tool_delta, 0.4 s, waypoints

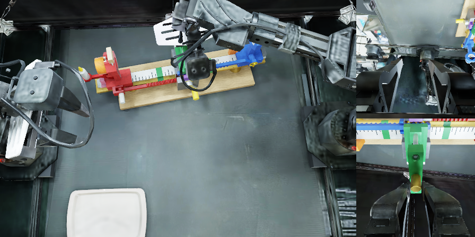R 17 636 387, -5 95 29, -98 1 -20, 15. L -168 491 124, 66 75 -8, 2 9 100, 39. Camera 885, 0 96 27, 100 0 0

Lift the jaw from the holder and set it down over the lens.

R502500510500500501485 L500500517500504500501
